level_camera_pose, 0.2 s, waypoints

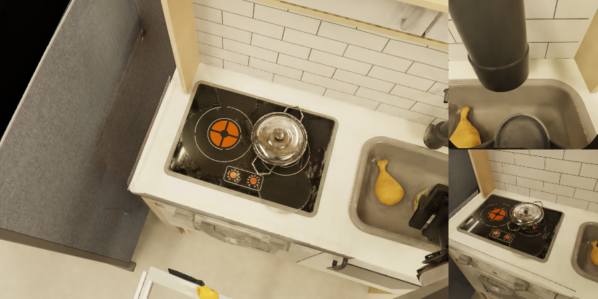R 377 769 139, 27 51 81, 95 1 -32, 60. Camera 819, -1 95 30, 100 1 0
R594692285527551581595501468060

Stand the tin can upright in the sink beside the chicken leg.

R593693285525551582595502470044
